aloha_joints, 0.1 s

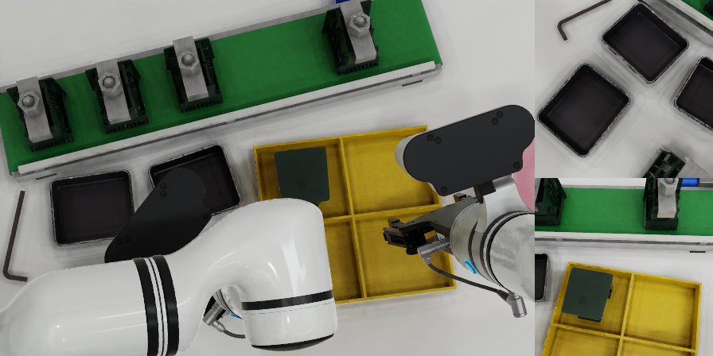R joints 54 79 -156 -122 39 75 94, 291 -153 137, 33 4 -94, 14 -99 0, 61. L joints -76 -109 151 82 -58 -83 -135, 283 51 98, 17 13 -98, 64 -77 1, 19. Camera 166 35 950, 23 -5 -97, -22 -97 0
[-1.329, -1.902, 2.634, 1.433, -1.015, -1.445, -2.354, 0.31, 0.937, 1.375, -2.718, -2.132, 0.687, 1.308, 1.645, 0.99]

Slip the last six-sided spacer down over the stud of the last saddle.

[-1.312, -1.925, 2.659, 1.398, -0.993, -1.416, -2.347, 0.00, 0.937, 1.375, -2.718, -2.132, 0.687, 1.308, 1.645, 1.00]
